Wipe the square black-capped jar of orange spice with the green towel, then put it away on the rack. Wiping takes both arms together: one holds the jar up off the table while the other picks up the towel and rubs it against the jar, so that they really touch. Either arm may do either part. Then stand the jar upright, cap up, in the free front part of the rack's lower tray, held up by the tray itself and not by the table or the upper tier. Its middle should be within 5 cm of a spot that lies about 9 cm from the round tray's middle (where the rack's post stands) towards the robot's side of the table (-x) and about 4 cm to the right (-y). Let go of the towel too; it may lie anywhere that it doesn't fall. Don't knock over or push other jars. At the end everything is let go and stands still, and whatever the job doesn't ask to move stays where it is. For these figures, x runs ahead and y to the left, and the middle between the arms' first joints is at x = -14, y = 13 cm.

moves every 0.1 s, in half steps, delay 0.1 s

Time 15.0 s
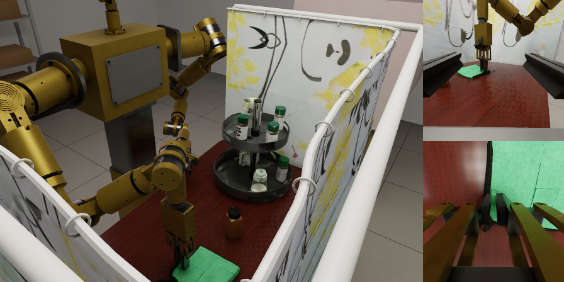C530 R478695406501600500579499438009e421634395 L467664474496490401400500504092e462656634

R500500500500500500492
R498500501500500500492
R498490501
R500480500
R502462499
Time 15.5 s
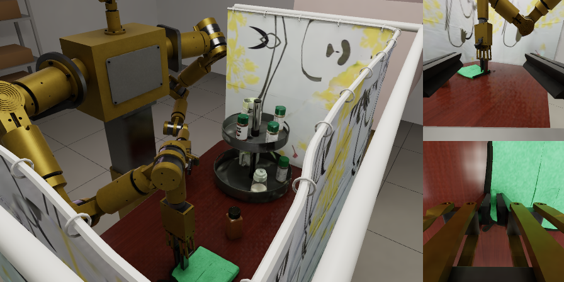C530 R477694406500600500579500438009e422633395 L467664474496490401400500504092e462656634

R502448499
R504424499
R504406499
R509398498e532428480
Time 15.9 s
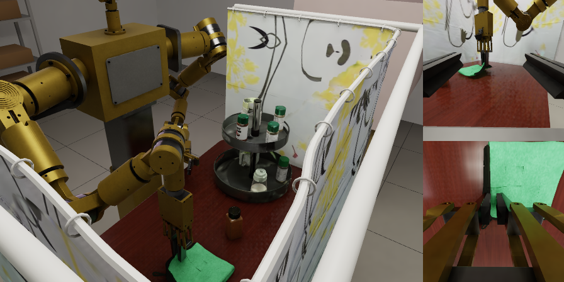C530 R476682406499600500578501438009e426627393 L467664474496490401400500504092e462656634

R509398498e528420478
R507398492
R506398498
R506438501
